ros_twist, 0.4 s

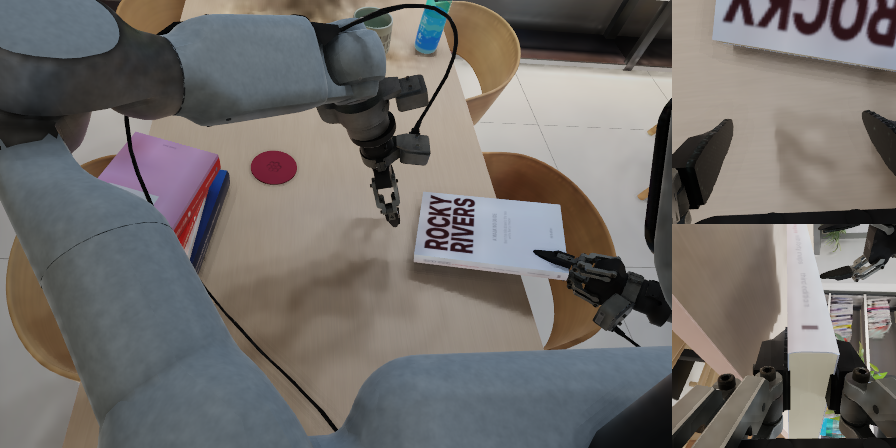R 376 -232 67, 58 79 -20, 13 16 98, 19. L 489 -5 62, -2 -35 -94, -100 4 0, 81. Camera -25 193 693, 59 -12 -79, -7 -99 10

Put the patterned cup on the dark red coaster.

right_twist: {linear: {x: 0.137, y: 0.031, z: 0.030}, angular: {x: 0.15, y: 0.22, z: -0.23}}
right_gripper: {position: 0.000}
left_twist: {linear: {x: 0.072, y: 0.085, z: 0.061}, angular: {x: -0.20, y: -0.04, z: 0.52}}
left_gripper: {position: 0.073}
